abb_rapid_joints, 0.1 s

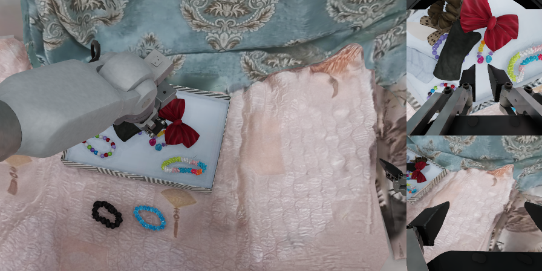R joints -105 43 56 127 46 -35 -7, 413 -326 260, 77 22 -59, 28 -96 1, 98. L joints -30 -74 106 -69 -103 37 1, 586 110 90, 17 -8 -98, -73 -67 -8, 20. Camera 120 58 1055, 41 -5 -91, -13 -99 0
T_ROB_R: MoveAbsJ [-104.7,43.1,56.1,127.4,45.7,-34.6,-6.8], vmax, fine, tool0;
T_ROB_R: g_MoveTo 98.4;
T_ROB_L: MoveAbsJ [-30.4,-73.7,106.0,-68.7,-103.1,37.5,0.7], vmax, fine, tool0;
T_ROB_L: g_MoveTo 20.0;

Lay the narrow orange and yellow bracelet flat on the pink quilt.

T_ROB_L: MoveAbsJ [-31.2,-74.9,107.8,-68.5,-99.3,36.2,4.2], vmax, fine, tool0;
T_ROB_L: g_MoveTo 20.3;
